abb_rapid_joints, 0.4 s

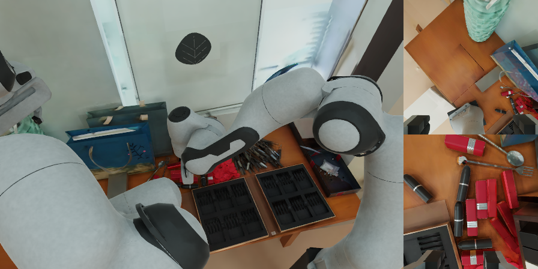R joints 38 28 24 -115 -20 135 25, 288 206 127, 1 -8 -100, 100 9 0, 34. L joints 35 -55 18 -136 15 82 26, 103 563 507, 0 0 -100, 91 -41 0, 78. Camera -259 118 965, 65 5 -76, 8 -100 0
T_ROB_R: MoveAbsJ [38.0,28.0,24.5,-114.8,-20.3,135.1,24.8], vmax, fine, tool0;
T_ROB_R: g_MoveTo 34.1;
T_ROB_L: MoveAbsJ [34.5,-54.8,18.5,-135.9,15.3,82.3,26.3], vmax, fine, tool0;
T_ROB_L: g_MoveTo 78.0;

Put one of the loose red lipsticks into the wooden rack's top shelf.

T_ROB_R: MoveAbsJ [39.5,31.4,24.2,-110.9,-22.1,133.1,23.0], vmax, fine, tool0;
T_ROB_R: g_MoveTo 34.2;
